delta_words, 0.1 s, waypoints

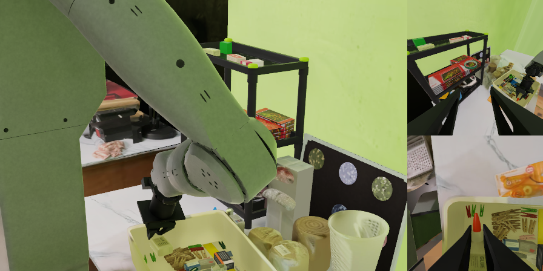R -122 654 1118, -26 91 32, 91 12 40, 19. L -224 291 1472, 94 21 -27, -27 -1 -96, 50. Camera 743, 0 34 94, 100 0 0

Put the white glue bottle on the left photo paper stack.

R right 5 up 10 cw 1 close 9 L right 0 tipaway 0 open 1
